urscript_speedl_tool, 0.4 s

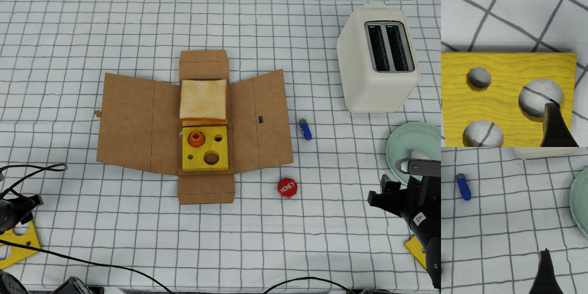R 327 667 215, 8 71 70, 99 -1 -10, 41. L -433 804 179, -8 99 14, 88 1 47, 33. Camera 857, 0 92 39, 100 0 0

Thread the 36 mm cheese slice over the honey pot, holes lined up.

speedl(in_tool([0.004, -0.002, -0.002, 0.00, 0.01, 0.01]), a=5) # right
rq_move(148) # right
speedl(in_tool([-0.005, 0.002, 0.057, 0.00, 0.00, 0.00]), a=5) # left
rq_move(172) # left
